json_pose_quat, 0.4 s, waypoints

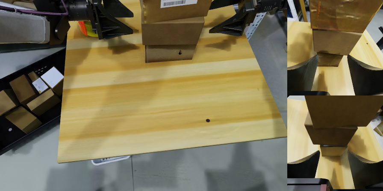R 472 -180 141, 3 97 -24, 98 2 18, 69. L 466 41 138, 2 -100 -1, -99 -3 15, 69. Camera 53 -16 528, 44 3 -90, 2 -100 -3
{"right": {"position": [0.472, -0.180, 0.141], "rotation": [0.388, -0.510, -0.598, -0.481], "gripper": 0.069}, "left": {"position": [0.466, 0.041, 0.138], "rotation": [0.526, 0.545, -0.459, 0.465], "gripper": 0.069}}

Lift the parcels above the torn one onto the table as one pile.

{"right": {"position": [0.459, -0.147, 0.157], "rotation": [0.399, -0.501, -0.591, -0.490]}, "left": {"position": [0.473, 0.018, 0.160], "rotation": [0.521, 0.523, -0.477, 0.477], "gripper": 0.068}}
